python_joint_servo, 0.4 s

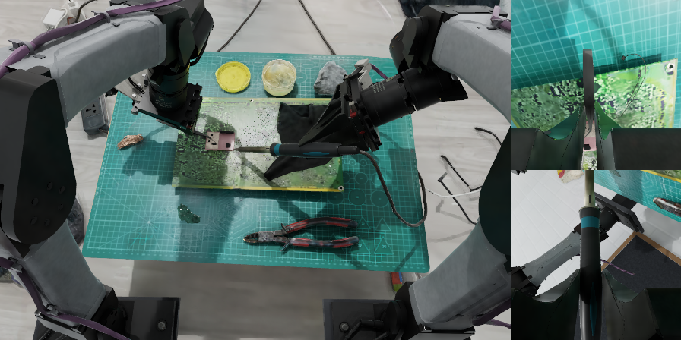R joints 0 106 73 -75 -57 16, 248 -83 157, -17 84 -51, -52 -52 -68, 21. L joints -18 111 80 -61 -14 -93, 333 125 47, 4 23 -97, 96 -26 -2, 8. Camera 23 -8 631, 36 1 -93, 1 -100 -1
right.servo_j([-0.005, 1.843, 1.270, -1.317, -1.001, 0.280])
right.gripper.move(0.021)
left.servo_j([-0.319, 1.946, 1.401, -1.065, -0.238, -1.628])
left.gripper.move(0.008)

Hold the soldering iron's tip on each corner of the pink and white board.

right.servo_j([-0.006, 1.845, 1.270, -1.317, -1.001, 0.088])
right.gripper.move(0.000)
left.servo_j([-0.318, 1.946, 1.397, -1.060, -0.238, -1.628])
left.gripper.move(0.000)
